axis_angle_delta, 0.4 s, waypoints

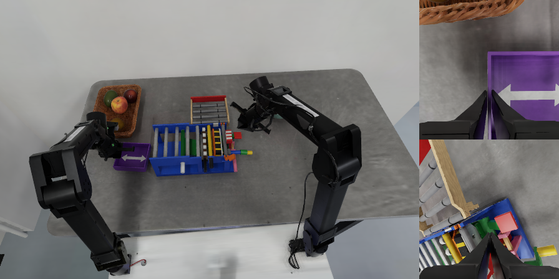R 412 -123 140, 27 41 -87, -45 -75 -49, 0. L 384 352 52, 25 -2 -97, -14 -99 -1, 3. Camera -134 23 865, 57 -4 -82, -8 -100 -1

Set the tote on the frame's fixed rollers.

right position: -0.1 0.0 0.1; rotation: 0.71 -0.06 -0.70 0.3
left position: -1.0 0.1 9.0; rotation: -0.88 0.40 0.27 1.1; gripper: 0.0
